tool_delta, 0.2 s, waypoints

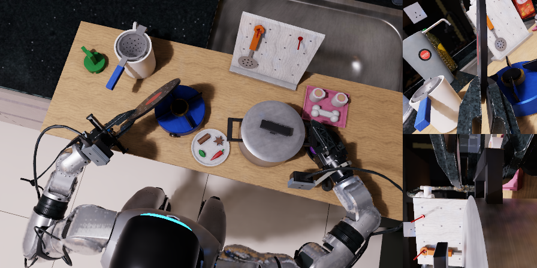R 252 763 211, -43 9 90, 4 100 -8, 36. L -148 725 229, 79 -19 58, 59 49 -64, 5. Camera 848, 0 97 25, 100 0 0

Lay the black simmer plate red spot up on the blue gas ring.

R500500500500500500501 L498500528489506541495
